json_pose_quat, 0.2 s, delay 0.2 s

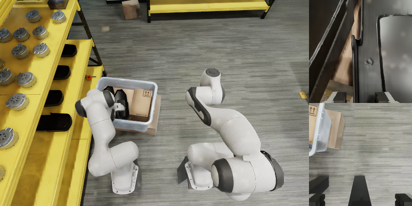R 325 -253 315, -1 -1 -100, -1 -100 2, 78. L 534 392 -172, 26 -1 -97, 10 -99 4, 31. Camera -196 50 1261, 49 -2 -87, -5 -100 -1
{"right": {"position": [0.325, -0.253, 0.315], "rotation": [0.007, 1.000, -0.006, -0.004], "gripper": 0.078}, "left": {"position": [0.534, 0.392, -0.172], "rotation": [0.013, 0.990, 0.052, 0.130], "gripper": 0.031}}

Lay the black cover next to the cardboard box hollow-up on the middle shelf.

{"left": {"position": [0.537, 0.392, -0.174], "rotation": [0.012, 0.989, 0.055, 0.138], "gripper": 0.030}}
